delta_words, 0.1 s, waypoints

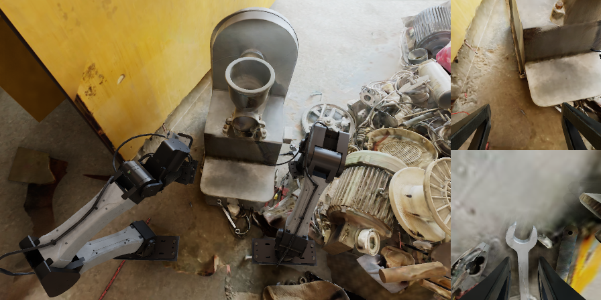R 305 1054 470, -1 100 -2, 99 2 15, 29. L -129 727 371, 20 75 63, 95 -1 -30, 72. Camera 1070, 0 87 49, 100 0 0

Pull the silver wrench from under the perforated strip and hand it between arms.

R left 2 down 6 near 1 tipaway 1 close 1 L tipaway 0 close 1
